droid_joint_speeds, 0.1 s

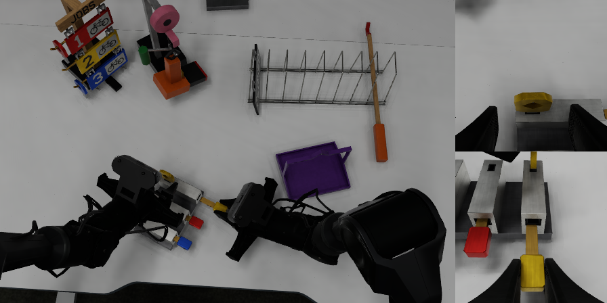R joints 28 121 -33 -40 -51 4, 280 -27 40, 34 77 -54, 92 -40 0, 17. L joints -42 101 -28 -27 -30 12, 310 95 85, 70 -31 -64, -41 -91 0, 52. Camera 4 -54 954, 40 3 -92, 7 -100 0

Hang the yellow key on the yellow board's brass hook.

[-0.01, 0.01, 0.02, 0.01, -0.01, -0.02, 1.00, 0.00, 0.00, 0.00, 0.00, 0.00, 0.00, 0.48]
